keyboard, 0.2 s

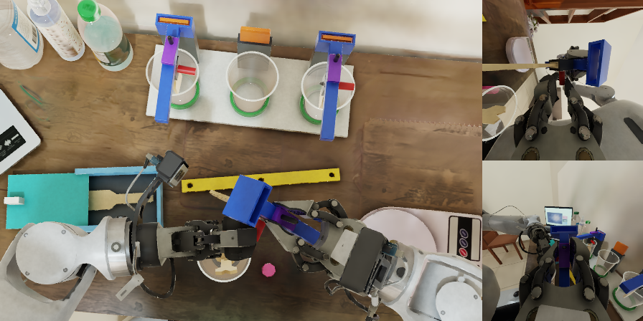R 42 745 57, -89 -18 42, 43 0 90, 19. L 9 790 32, 100 0 9, 0 -100 -1, 9. Camera 1007, 0 99 16, 100 0 0

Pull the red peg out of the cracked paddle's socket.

R> a1 s1 x19 L> a7 s14 x9
